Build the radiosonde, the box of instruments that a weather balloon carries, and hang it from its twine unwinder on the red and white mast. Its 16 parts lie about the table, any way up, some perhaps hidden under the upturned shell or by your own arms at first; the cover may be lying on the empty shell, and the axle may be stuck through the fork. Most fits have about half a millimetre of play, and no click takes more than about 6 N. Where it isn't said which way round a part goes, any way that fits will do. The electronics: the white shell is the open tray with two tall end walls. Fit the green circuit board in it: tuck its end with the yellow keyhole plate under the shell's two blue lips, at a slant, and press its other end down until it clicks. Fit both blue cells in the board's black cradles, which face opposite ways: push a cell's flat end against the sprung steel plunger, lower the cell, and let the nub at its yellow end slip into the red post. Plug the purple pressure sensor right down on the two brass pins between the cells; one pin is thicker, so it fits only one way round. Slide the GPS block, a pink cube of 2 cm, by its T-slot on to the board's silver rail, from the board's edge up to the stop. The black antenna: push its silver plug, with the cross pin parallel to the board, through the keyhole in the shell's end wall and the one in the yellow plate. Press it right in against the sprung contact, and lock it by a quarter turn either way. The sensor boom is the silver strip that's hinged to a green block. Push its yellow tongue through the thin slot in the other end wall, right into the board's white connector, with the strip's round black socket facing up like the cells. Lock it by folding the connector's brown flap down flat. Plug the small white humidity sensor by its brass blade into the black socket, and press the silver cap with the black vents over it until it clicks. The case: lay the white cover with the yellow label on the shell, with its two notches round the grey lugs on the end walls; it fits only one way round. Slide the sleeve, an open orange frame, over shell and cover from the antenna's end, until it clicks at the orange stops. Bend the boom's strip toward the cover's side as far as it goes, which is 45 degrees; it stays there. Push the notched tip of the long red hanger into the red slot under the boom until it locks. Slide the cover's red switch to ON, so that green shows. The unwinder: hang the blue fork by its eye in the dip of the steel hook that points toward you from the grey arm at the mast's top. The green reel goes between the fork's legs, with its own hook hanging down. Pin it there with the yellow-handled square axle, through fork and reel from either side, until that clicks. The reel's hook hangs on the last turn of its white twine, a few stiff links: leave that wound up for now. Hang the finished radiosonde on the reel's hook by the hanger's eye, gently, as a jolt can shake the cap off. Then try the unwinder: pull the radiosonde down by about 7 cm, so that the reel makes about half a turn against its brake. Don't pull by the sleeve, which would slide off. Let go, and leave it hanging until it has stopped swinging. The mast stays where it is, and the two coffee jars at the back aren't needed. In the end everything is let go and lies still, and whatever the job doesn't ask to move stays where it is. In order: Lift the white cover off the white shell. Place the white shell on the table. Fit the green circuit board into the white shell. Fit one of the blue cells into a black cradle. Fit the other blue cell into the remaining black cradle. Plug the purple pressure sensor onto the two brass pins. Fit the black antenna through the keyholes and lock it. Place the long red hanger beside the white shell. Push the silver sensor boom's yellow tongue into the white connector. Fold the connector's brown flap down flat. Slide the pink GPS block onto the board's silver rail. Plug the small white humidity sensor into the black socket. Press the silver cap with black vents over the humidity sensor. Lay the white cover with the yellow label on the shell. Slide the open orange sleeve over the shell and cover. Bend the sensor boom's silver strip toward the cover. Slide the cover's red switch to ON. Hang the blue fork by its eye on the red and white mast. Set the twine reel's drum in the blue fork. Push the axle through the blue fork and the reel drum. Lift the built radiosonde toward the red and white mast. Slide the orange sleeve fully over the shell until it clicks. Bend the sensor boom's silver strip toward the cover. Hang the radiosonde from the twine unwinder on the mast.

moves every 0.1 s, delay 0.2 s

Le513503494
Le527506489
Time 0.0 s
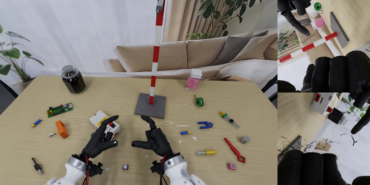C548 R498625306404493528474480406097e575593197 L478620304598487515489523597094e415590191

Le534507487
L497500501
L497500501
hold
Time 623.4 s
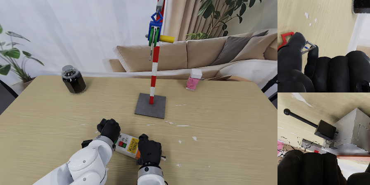C548 R508646299472589536466526409075e558595191 L460636314453586518536500593019e406589218

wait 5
L500499499500500500520
R500500500 L499498499500500500520
L502490498500500500515
R504502499 L502483499
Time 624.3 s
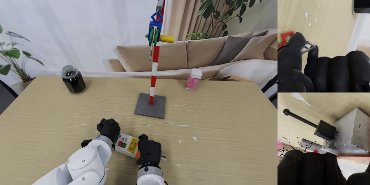C548 R507645299472589536467526409075e558595191 L460636314453587518536500593024e406589218

R504502499 L501485501
R503501499 L500487502
R504502500 L501488501
R504502499 L502488501
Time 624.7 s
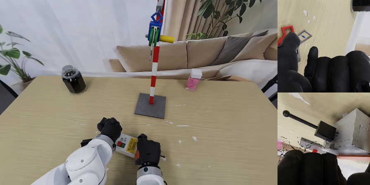C548 R506645299471589536467526409075e558595191 L462632312454587518537500593030e406589218

R503502499 L501490502
R503502499 L500491502
R503502500 L500491502
R503501500 L500491501
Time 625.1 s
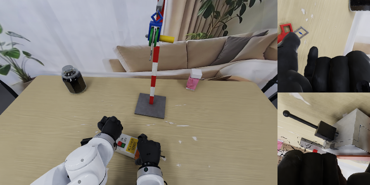C548 R507645299471589536467526409075e558595191 L463628312454587518537500593030e406589218

R502501500 L500492502
L499494502
L497497503
L497498503
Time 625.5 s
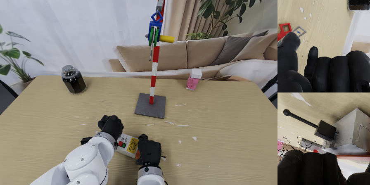C548 R507645299472589536467526409075e558595191 L464626311454587518537500593030e407589218

L497499502
L497499502
L497499502
L497499502
L498499502
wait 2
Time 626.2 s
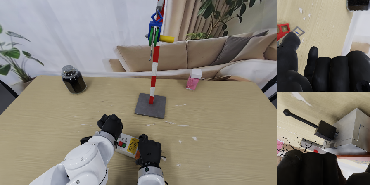C548 R507645299472589536466526409075e558595191 L464625312453587518536500593030e407589219

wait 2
Le490493510
Le483486520
Le480482526
Le481479527
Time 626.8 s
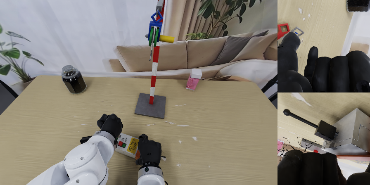C548 R507645299472589536466526409075e558595191 L464625312454587518535500594030e405588221

Le480476530
L497501499e482475529
L495502499
L495502498
